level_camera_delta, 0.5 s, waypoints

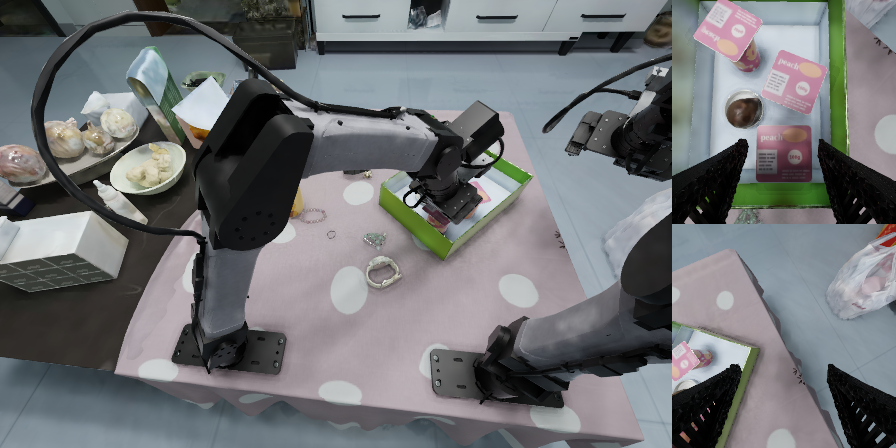R 460 368 383, 31 83 46, 83 0 -56, 92. L 208 465 370, 39 87 30, 60 0 -80, 75. Camera 551, -4 82 57, 100 5 0

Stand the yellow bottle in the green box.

R345504503517446503500 L363410474503472499506
